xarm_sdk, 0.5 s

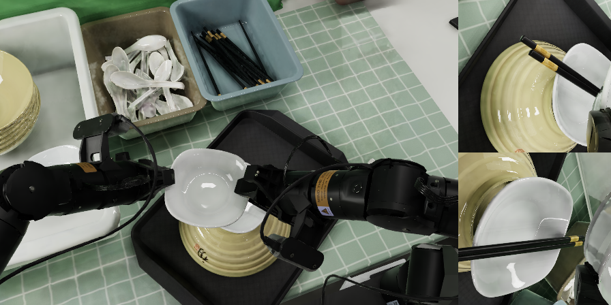R 189 -71 216, 48 51 -71, 33 65 69, 27. L 254 42 217, 24 -65 -72, -39 -74 54, 3. Camera 7 21 749, 43 -14 -89, -31 -95 0
right.set_servo_cartesian([189.4, -71.4, 215.9, 135.8, 8.3, 145.3])
right.set_gripper_position(229)
left.set_servo_cartesian([253.7, 42.2, 217.2, 143.0, -25.5, -9.5])
left.set_gripper_position(26)

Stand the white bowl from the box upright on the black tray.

right.set_servo_cartesian([191.2, -69.8, 209.1, 136.3, 7.9, 145.3])
right.set_gripper_position(235)
left.set_servo_cartesian([253.7, 42.2, 217.2, 143.0, -25.5, -9.6])
left.set_gripper_position(0)
